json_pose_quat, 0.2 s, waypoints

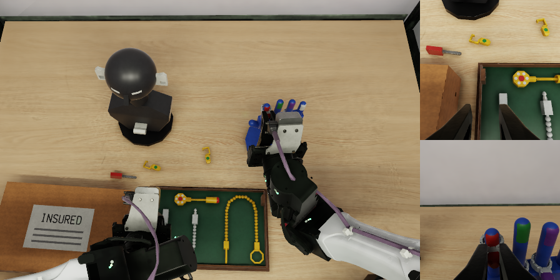R 348 -126 196, 99 8 -11, 8 -100 -5, 11. L 179 112 111, 71 -2 -71, -4 -100 -1, 25. Camera 6 -1 871, 40 -1 -92, -1 -100 1
{"right": {"position": [0.348, -0.126, 0.196], "rotation": [0.044, -0.745, -0.012, -0.665], "gripper": 0.011}, "left": {"position": [0.179, 0.112, 0.111], "rotation": [0.002, 0.923, -0.019, 0.384], "gripper": 0.025}}

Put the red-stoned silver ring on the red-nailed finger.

{"right": {"position": [0.345, -0.127, 0.175], "rotation": [0.036, -0.766, -0.014, -0.642], "gripper": 0.000}}
